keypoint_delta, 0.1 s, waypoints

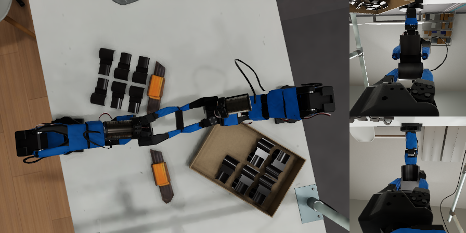R 13 560 5, -99 0 -10, 10 1 -99, 39. L 1 533 -6, 99 1 10, -10 -2 99, 42. Camera 710, -1 100 2, 100 1 0

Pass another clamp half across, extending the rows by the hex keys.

R499499500502502480498501522 L501498501502500477497499524
